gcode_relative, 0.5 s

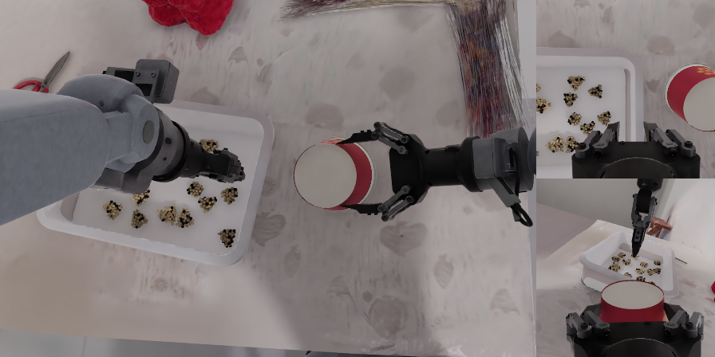R 361 86 113, 3 93 -37, 96 8 28, 87. L 354 242 137, 11 -13 -99, -15 -98 11, 35. Camera 150 0 859, 26 24 -94, 6 -97 -23

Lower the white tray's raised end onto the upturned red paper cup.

T1 G91 G1 X0.0 Y0.0 Z0.0 A0.0 B0.0 C0.0 S84.2
T2 G91 G1 X-2.4 Y-6.6 Z-65.1 A4.9 B-2.4 C0.0 S35.9
